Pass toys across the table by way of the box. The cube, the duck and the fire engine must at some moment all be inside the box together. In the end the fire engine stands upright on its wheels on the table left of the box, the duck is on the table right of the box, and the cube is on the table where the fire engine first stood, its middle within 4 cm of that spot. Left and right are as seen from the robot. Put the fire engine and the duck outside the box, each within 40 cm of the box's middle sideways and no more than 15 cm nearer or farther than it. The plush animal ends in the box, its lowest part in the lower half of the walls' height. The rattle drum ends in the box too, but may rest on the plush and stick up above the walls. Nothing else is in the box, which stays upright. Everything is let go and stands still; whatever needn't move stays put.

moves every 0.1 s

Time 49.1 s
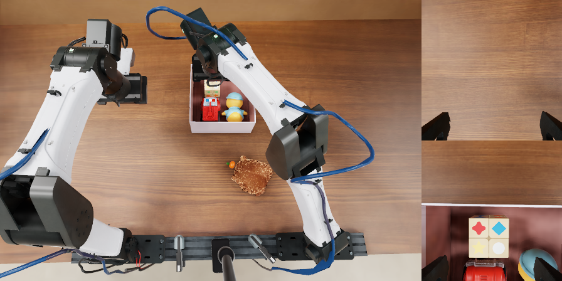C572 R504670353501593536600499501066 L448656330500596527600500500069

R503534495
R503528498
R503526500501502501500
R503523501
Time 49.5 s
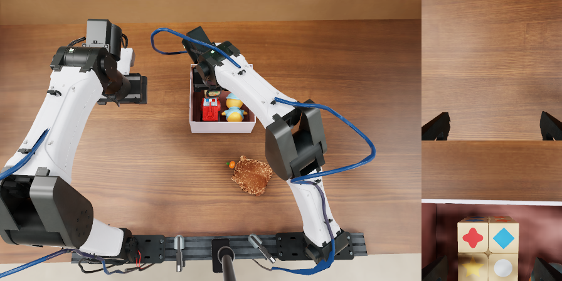C572 R504681353501593536600499501066 L448656329500596526600500500069

R504522502
R505517501
R506514499
R506511498
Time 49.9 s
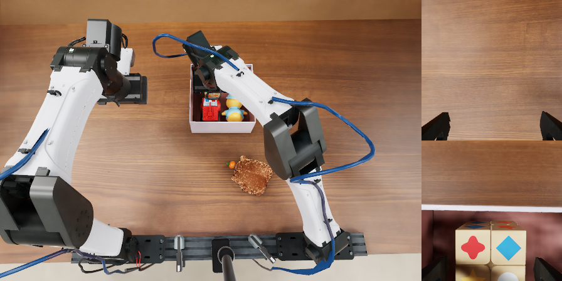C572 R503684354500593536600499501066 L448656329500596526600500500069

R505509499
R505508499
R505508499
R504507499
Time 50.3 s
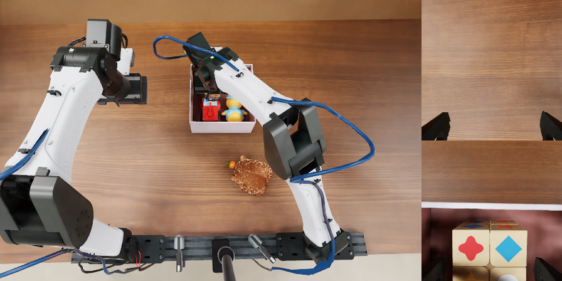C572 R503685354500593536600499501066 L448656329500596526600500500069

R503505499
R502502500500502500460
R502501500500501500460
R502500501501501500460
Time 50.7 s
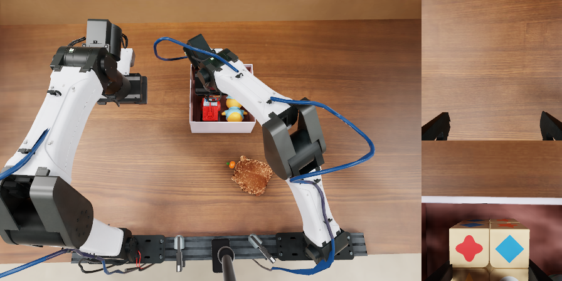C572 R504687353501593535600499500049 L448656329500596526600500500069

R501500501501501500460
R501500501501501500460
hold
R500485503
R497471505
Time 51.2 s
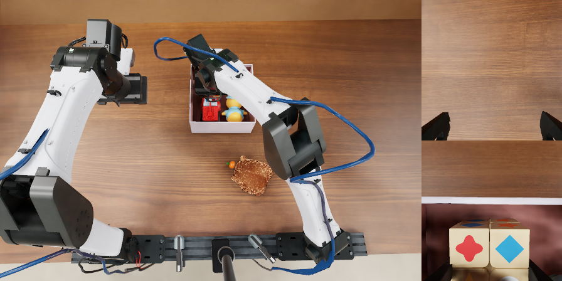C572 R504687353501593536600499500049 L448656329500596526600500500069

R496469507
R495457510504500502490
R499452505503500501490
R501447504503500501490
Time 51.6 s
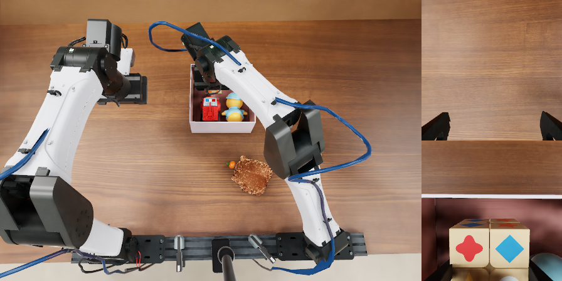C572 R504678352503595532600497499049 L448656329500596526600500500069

R500457507505500502490
R507460502505500502490
R517460493503500501490
R520454489503499501490
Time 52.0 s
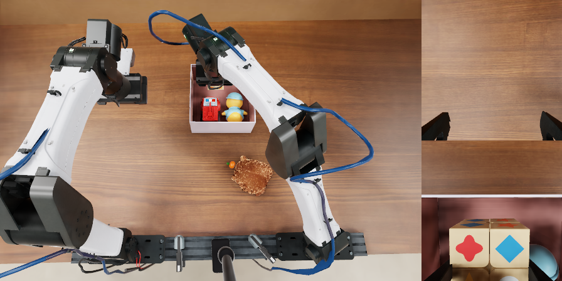C572 R507671351504595532600497498049 L448656329500596526600500500069

R525447486505499502490
R526446483506498503490
R530453480505497502490
R530459480505497502490
